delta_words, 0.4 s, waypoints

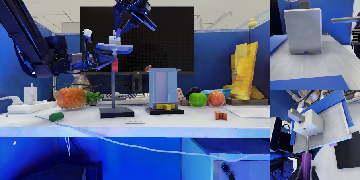R -47 -172 484, -51 53 68, 81 57 15, 11. L -78 -100 559, 97 -12 20, 21 1 -98, 17. Camera 99, 0 2 100, 100 1 0

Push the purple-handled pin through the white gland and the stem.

R left 3 up 2 away 3 tipaway 1 ccw 1 close 11 L right 2 up 4 tipnear 1 close 15
